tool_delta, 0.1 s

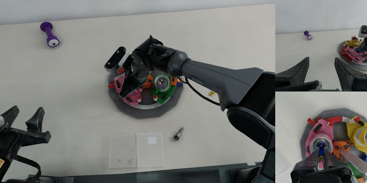R -41 599 319, -24 96 16, 54 0 84, 12. L -293 457 167, 5 41 91, 100 2 -6, 62. Camera 695, -4 90 43, 100 4 0

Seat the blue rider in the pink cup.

R498499505500499501488 L500500500500500500499
